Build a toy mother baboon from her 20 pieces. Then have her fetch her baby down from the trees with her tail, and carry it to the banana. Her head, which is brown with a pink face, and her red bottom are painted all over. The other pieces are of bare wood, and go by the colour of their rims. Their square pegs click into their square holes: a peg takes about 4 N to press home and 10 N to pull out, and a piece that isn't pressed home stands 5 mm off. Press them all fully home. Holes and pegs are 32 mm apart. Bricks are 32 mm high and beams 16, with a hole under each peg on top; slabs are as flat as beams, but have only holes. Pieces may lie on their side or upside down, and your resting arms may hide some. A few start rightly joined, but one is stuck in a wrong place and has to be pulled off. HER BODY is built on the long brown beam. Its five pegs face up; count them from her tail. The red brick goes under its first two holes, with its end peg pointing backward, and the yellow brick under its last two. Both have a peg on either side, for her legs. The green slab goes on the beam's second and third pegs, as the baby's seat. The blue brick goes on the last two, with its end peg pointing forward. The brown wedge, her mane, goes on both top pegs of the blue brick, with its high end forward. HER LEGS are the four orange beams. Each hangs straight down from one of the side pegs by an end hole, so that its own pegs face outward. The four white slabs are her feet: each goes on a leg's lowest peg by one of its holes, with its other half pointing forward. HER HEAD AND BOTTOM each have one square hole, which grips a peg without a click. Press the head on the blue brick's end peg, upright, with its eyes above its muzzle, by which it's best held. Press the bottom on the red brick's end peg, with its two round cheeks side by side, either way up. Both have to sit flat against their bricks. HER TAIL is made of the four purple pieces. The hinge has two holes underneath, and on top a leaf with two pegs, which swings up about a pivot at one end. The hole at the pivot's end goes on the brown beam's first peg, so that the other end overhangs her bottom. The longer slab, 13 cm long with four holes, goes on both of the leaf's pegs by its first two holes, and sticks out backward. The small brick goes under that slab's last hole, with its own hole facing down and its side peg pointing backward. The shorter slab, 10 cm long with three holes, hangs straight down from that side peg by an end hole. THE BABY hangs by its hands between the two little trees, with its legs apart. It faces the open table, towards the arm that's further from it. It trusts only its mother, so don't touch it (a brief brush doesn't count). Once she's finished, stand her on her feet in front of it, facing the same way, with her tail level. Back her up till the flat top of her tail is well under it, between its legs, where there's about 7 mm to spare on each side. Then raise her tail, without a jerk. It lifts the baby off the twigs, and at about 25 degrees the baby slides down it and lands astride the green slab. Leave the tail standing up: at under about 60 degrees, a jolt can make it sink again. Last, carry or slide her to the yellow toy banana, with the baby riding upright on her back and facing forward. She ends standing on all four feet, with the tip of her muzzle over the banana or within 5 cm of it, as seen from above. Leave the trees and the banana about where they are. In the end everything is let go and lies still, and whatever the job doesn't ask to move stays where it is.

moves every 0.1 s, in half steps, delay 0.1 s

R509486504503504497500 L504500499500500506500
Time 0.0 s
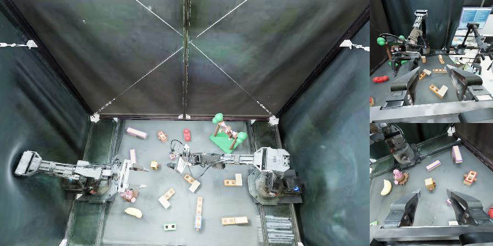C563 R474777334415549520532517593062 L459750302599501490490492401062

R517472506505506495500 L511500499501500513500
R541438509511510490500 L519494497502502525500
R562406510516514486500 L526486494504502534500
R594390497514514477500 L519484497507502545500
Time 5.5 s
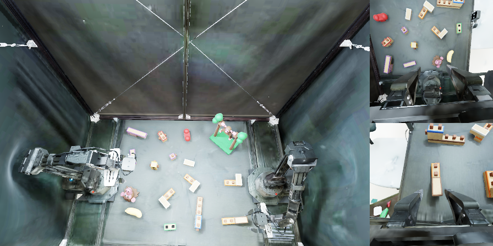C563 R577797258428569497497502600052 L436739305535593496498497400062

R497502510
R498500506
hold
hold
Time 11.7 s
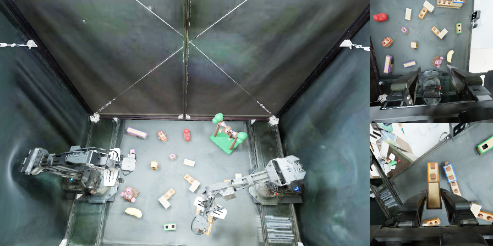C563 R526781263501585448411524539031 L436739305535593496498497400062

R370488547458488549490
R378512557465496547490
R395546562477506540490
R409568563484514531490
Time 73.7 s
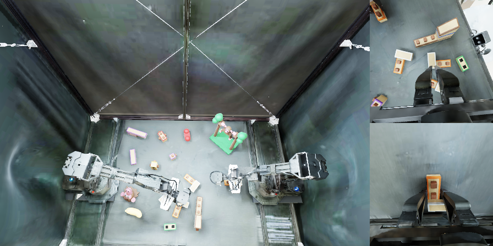C563 R568813309497600502504498600031 L495789283546586477462496408002

R500500500500500500470
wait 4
R500496500
R500490500
R496474501
R489460503499504502490
R460442510501514504490
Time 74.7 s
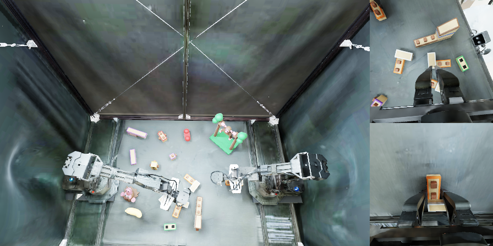C563 R569810309499600502504498600031 L495789283546586477462496408002

R438432517501524504490
R405434531501538504490
R386442543501550504490
R367454558501558504490
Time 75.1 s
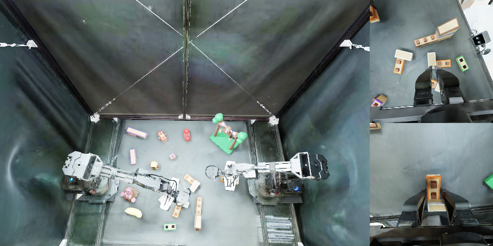C563 R552800313499600503530497595031 L495789283546586477462496408002

R359462567501562504490
R358472579501566504490
R358478585501566504490
R364488595501568504490
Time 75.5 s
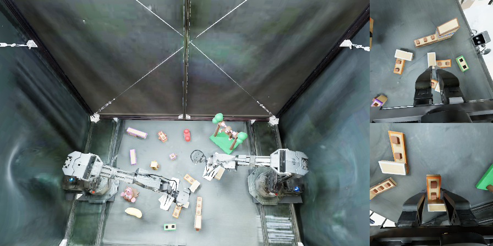C563 R531797324501600504561497579031 L495789283546586477462496408002

R368492602503568505490
R382504604503566505490
R395512603502562507490
R421522589502548507490
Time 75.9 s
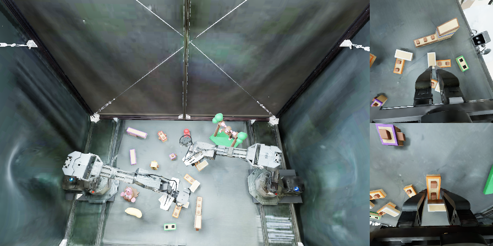C563 R511801341503600504588496547031 L495789283546586477462496408002

R440528573502538507490
R463526546503522505490
R476520529505510505490
R483504518504504507490
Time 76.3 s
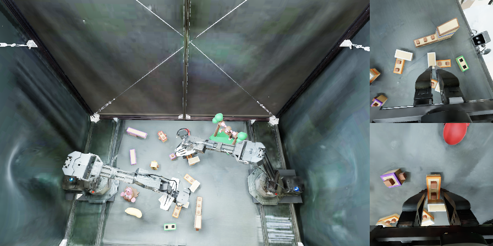C563 R505810349504600503595495532031 L495789283546586477462496408002

R485494517504502507490
R488486513502502507490
R491482512502502507490
R491482512503502505490
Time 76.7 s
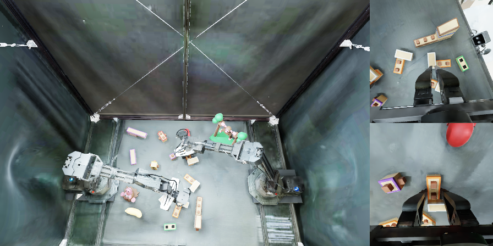C563 R504812349503600503595496532031 L495789283546586477462496408002

R491480512503500505490
R493480513
R491478512503502505490
R491480510503502505490
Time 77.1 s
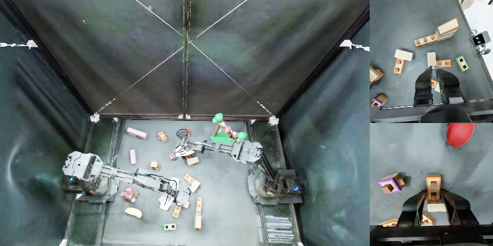C563 R504812349503600503595496532031 L495789283546586477462496408002

R494482509
R497484505
R497486505
R497490503
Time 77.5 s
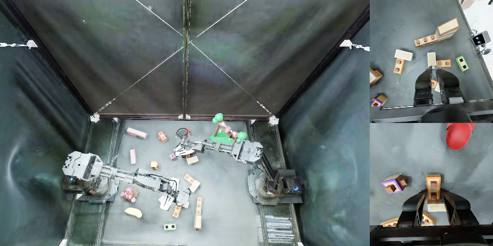C563 R503810350502600504595497531031 L495789283546586477462496408002

R498494499
hold
hold
hold
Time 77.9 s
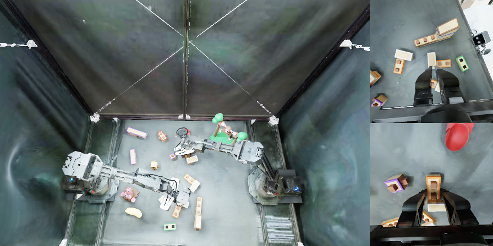C563 R503809350501600505595498531031 L495789283546586477462496408002

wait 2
R500506500
R501514498500498500490
R499518496
R503522497
R505524495
R508526494
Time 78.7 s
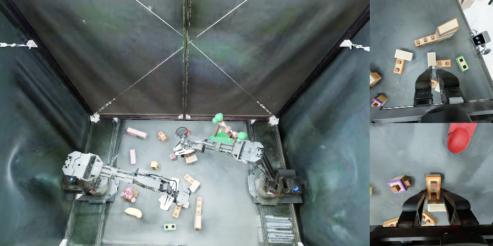C563 R501809351499600506595500531031 L495789283546586477462496408002

R510526494497498495490
R512526493497498495490
R512526493498498493490
R512524495498498493490
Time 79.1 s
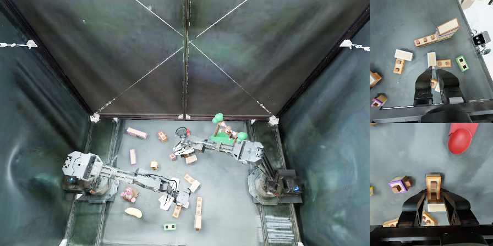C563 R501810351498600506595500531031 L495789283546586477462496408002

R512524493498498493490
R510520494
R505514495
R503508497
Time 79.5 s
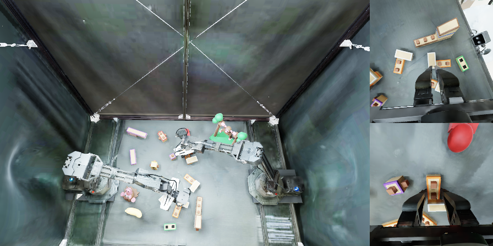C563 R503812350501600505595498531031 L495789283546586477462496408002

R501504498
hold
hold
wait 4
R500500500499500502516 L495504513503504505540
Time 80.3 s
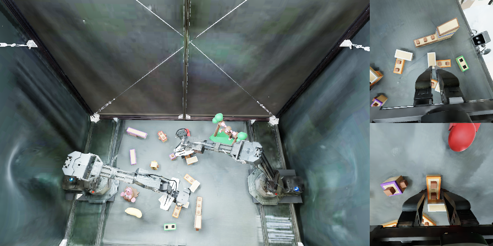C563 R503813350501600505595497532031 L495789283546586477462496408002

R500500500499500502516 L489508526504506507540
R500498500500500500513 L475518557509514515535
L462526583511520521516
R500494500 L438532604507528529506
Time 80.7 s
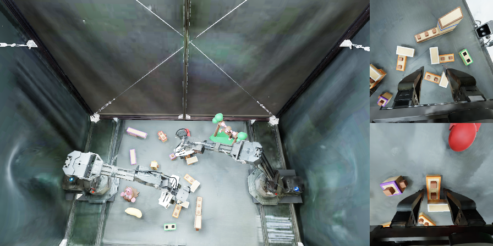C563 R503813350501600505595497532045 L491791291538590478454498411050

R498488499 L419536613504534534500
R498474501 L400532608493540533500
R498460501 L388526599485546533500
R505434497 L386512582471548525500
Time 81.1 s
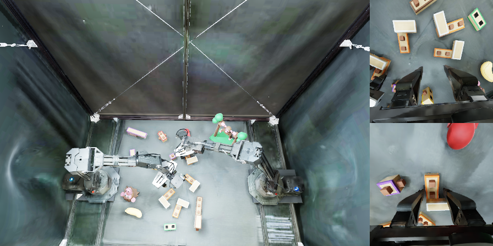C563 R504811349504600504595495532045 L473795314511594469430485430051

R510410492 L385504567461550521500
R526406488 L406496550452552508500
R540414481 L427492541446554500500
R538434483499498502500 L463488540443554489500
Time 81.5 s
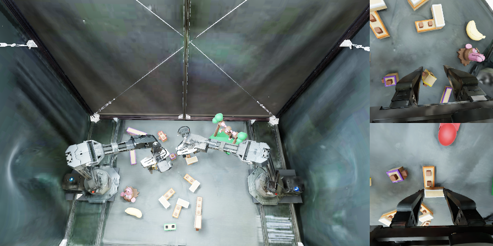C563 R509797348502600504595497532045 L457792325494583444411470465051

R531452485 L486484544441552481500
R517472490 L500484548440550470500
R510482494 L503484552439546465500
R504488499 L499494543447536466500
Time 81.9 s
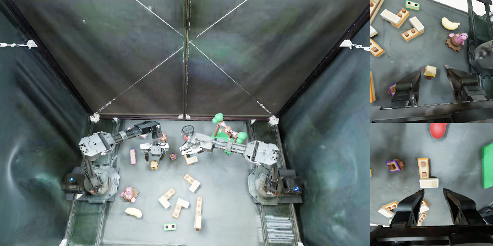C563 R512794346502600504594497533045 L457789333487565425402480500051

R500490500 L496504532454528469500
R501492498 L495514513468518479500
R500492500 L496520499479510486500
R500492500 L499518489487506495500
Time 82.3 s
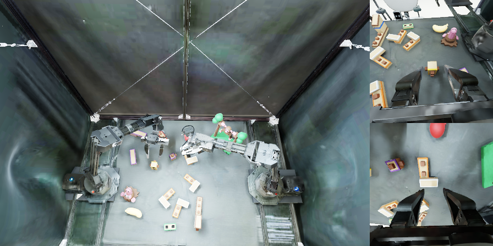C563 R512793346502600504594497533045 L456790337486552415401498515051

R501494498 L497516487490502499500
L497514489491500502500
L497510489493500502500
L494510490493502502500
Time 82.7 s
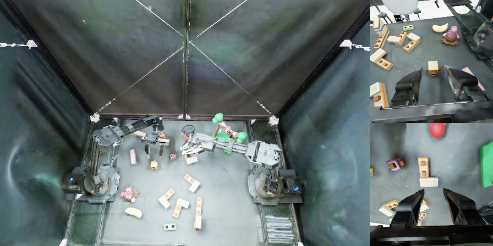C563 R512793346501600504594497533045 L457791337487551415401500515051

L494510490493502502500
L494508490493502502500
L494508490493502504500
L496506493495502503500
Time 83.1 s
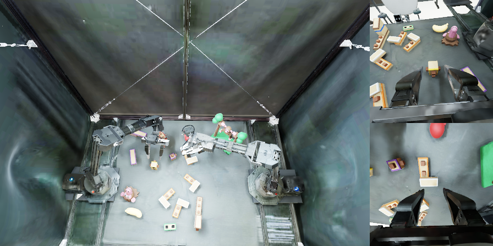C563 R512793346502600504594497533045 L456791337486550414401499516051

L498504493
L499502496
hold
hold
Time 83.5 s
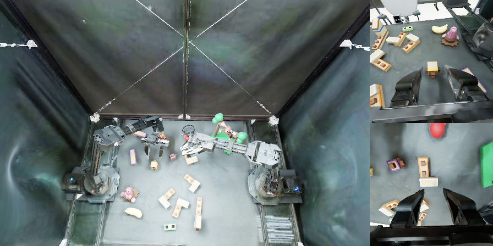C563 R512793346501600504594497533045 L456792336485548414401499516051

hold
L499516487
L498532475
L497538470
L499538473
L499528481
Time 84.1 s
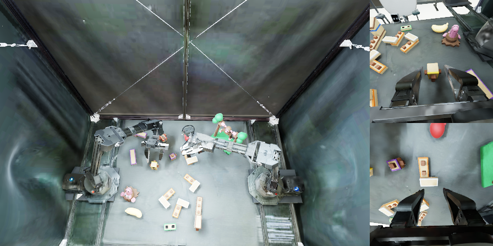C563 R512792346501600504594497533045 L455798331485548414401499517051

L499520487
L500510494
L501504498
hold
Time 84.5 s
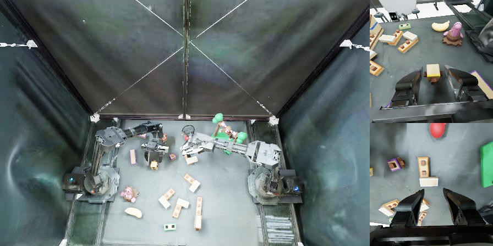C563 R512792346501600504594497533045 L455800330485548414401499516051

hold
L500502500500500500460
L500502500500500500460
L500502500500500500463
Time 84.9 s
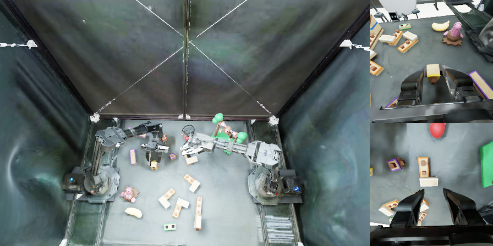C563 R512792346501600504594497533045 L455800330485548413401499516030

L502500501500500500470
L500502500500500500470
L500500500500500500470
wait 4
L500496500
L500490500
L500474500502502501490
L501462498504502501490
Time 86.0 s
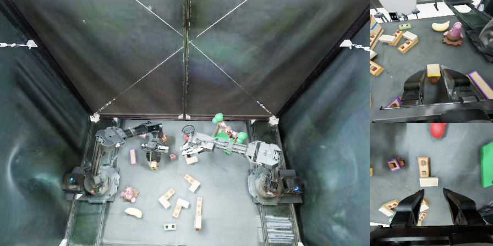C563 R512792346501600504594497533045 L455799330484547413401498517030

L496458499519508507490
L494458500535512509490
L493474504557520513490
L493490511574524511490
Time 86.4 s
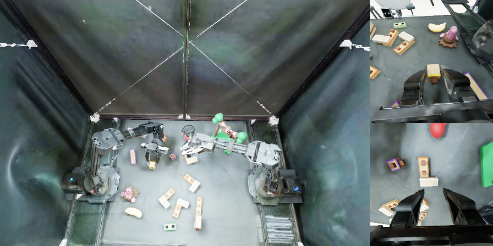C563 R512793346501600504594497533045 L452796329472563428404485523030

L500494523585526506490
L508490533591526499490
L522476543592524489490
L533462548590524480490
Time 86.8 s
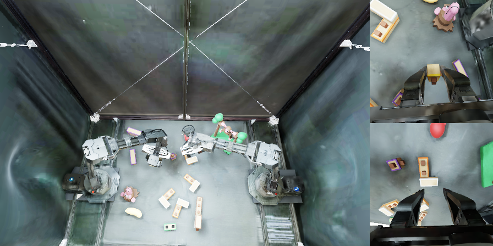C563 R512793346501600504594497533045 L455795335464590475408471526030

L551440544587524467490
L566424542585526460490
L578422526574528453490
L585428516567530449490
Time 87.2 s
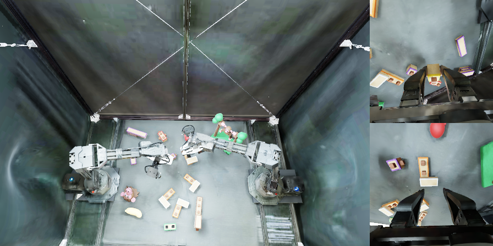C563 R512793346501600504594497533045 L464786340482596520407477528030

L586466495550536451490
L583504476538542458490
L568554460521544468490
L553588448510544476490
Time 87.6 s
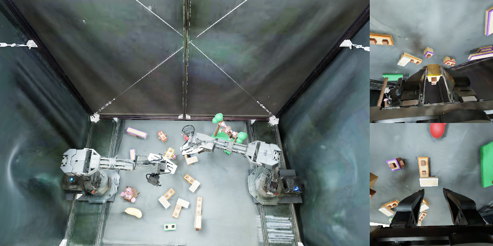C563 R512793346501600504594497533045 L480789335517589543413493549030

L533604451504538486490
L520602456500532492490
L509578471499518496490
L506558485499510498490
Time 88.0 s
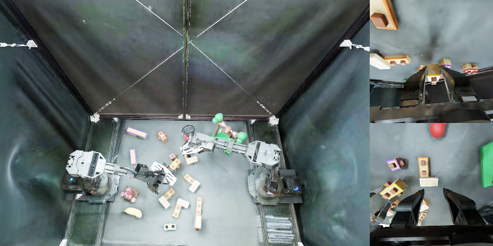C563 R512793346501600504594497533045 L483806328527588539422496563030

L503536497
L504522501
L503510503
L503504503
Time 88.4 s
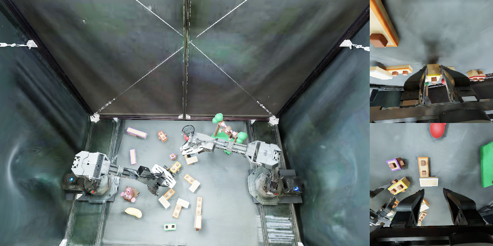C563 R512793346501600504594497533045 L483809327528588538423497564030

L503500505
L503500503
L503500503
L503500503
hold
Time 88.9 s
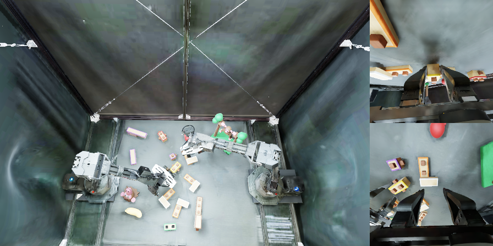C563 R512793346501600504594497533045 L484809327528588538423497564030

hold
hold
hold
L499506502
L499514502
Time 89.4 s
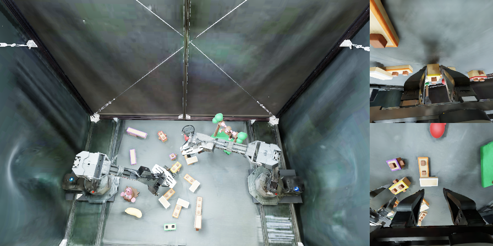C563 R512793346501600504594497533045 L484810327529588538423497564030

L497516503
L497516503502498501490
L499512504
L498508501
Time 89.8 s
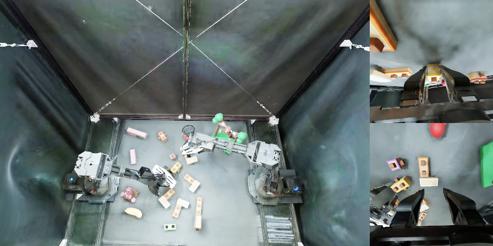C563 R512793346501600504594497533045 L484812328528588539422497563030

L498506499
hold
hold
hold
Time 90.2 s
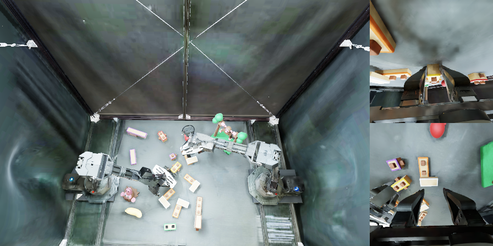C563 R512793346501600504594497533045 L484813328528587539423497563030

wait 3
R500500500502500501506 L499502498500500500517
R500500500502500501506 L498502499500500500517
L498502499499500502514
hold
hold
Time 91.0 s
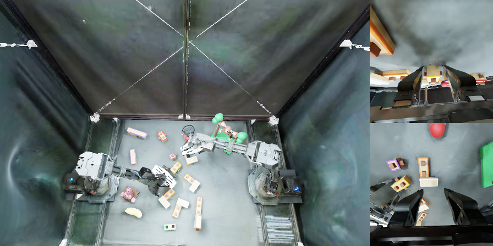C563 R512793346501600504594497533050 L483813328528588539422496563046

L504496501
L504496501
L504496499
L506496500
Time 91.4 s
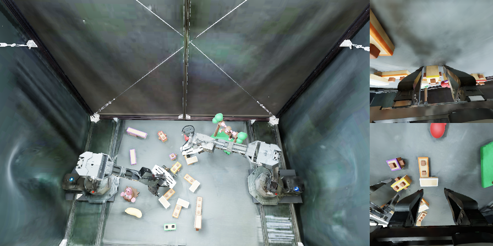C563 R512793346501600505594497533050 L483813328527588539422496563046

L504492499
L502488499
L500472494
L499452489
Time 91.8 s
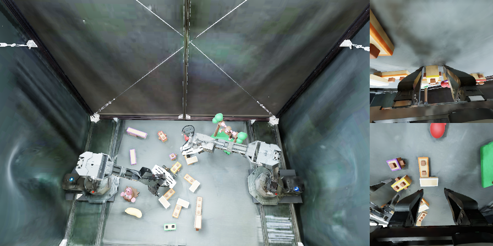C563 R512793346501600505594497533050 L482813328526588539422494563046

R499500487498496499500 L496420483502500492500
R499498473500490500500 L496396474503502488500
R502492436500478500500 L488388484500492485500
R507488411500468500500 L480388499496482484500
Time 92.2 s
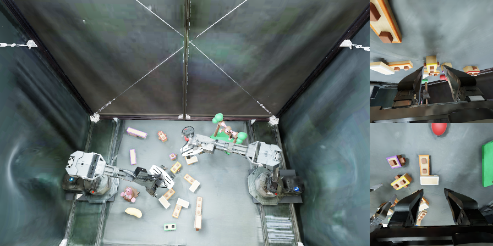C563 R512792341501600505593497537050 L480799325528587541422496562046

R516486384500456500500 L464414534489462485500
R524486368500450500500 L452438564483448485500
R520492367498448499500 L443468582478438488500
R515496372498446499500 L440488588476434490500
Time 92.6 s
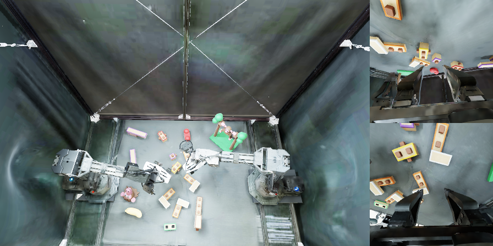C563 R515789318499600505578498562050 L473788333524588541408506540046

R489504382501450498500 L450496566482448491500
R468508386501452498500 L462500544485462494500
R440518387498456499500 L477500519493480496500
R425530390499458498500 L486500507497490497500
